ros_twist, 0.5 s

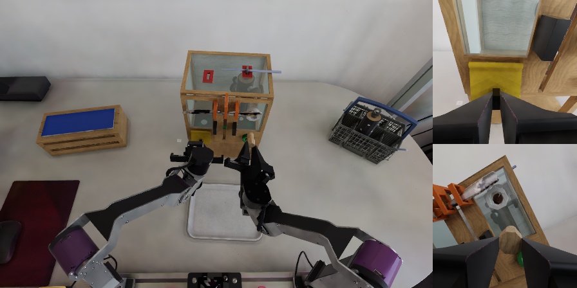R 371 -112 239, 100 -7 1, -6 -88 -47, 26. L 421 45 170, 90 -7 -42, -7 -100 0, 10. Camera 5 1 848, 52 -1 -85, -1 -100 1

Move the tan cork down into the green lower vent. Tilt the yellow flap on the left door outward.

right_twist: {linear: {x: -0.001, y: 0.001, z: -0.075}, angular: {x: 0.63, y: -0.04, z: 0.00}}
right_gripper: {position: 0.000}
left_twist: {linear: {x: -0.014, y: 0.002, z: 0.037}, angular: {x: 0.03, y: 0.24, z: -0.01}}
left_gripper: {position: 0.000}
